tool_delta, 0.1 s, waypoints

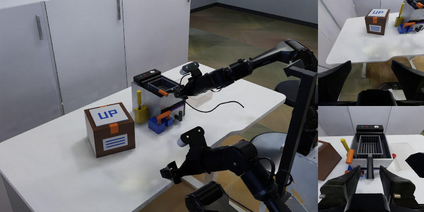R 89 602 1101, -53 58 62, 76 -1 65, 46. L 55 601 679, -60 61 52, 71 10 69, 100. Camera 762, 0 52 86, 100 0 0

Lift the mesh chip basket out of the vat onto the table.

R502499513501500500499 L527501497500500500459
